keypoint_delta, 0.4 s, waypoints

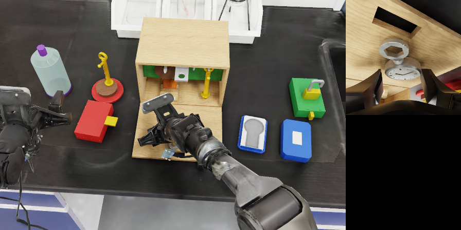R -25 787 492, -27 79 55, -90 0 -43, 50. L -291 599 464, 7 29 95, -100 -1 8, 63. Camera 816, 0 82 57, 100 0 0

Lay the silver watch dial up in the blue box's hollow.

R504480499492499497509499506 L500500500505500500496500500
